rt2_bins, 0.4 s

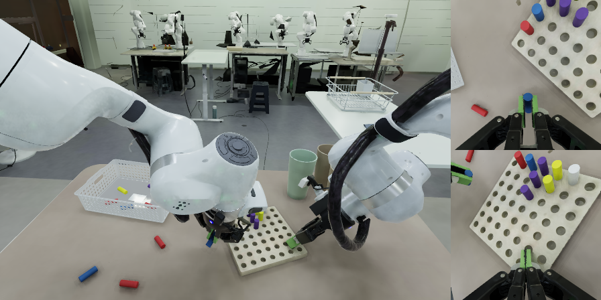R 399 -169 31, 4 65 -76, 79 -49 -38, 0. L 384 35 60, 35 14 -93, -42 -86 -29, 12. Camera -87 -11 565, 88 4 -48, 5 -100 1

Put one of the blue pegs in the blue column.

0 128 128 128 128 128 128 254 151 101 135 88 63 141 254
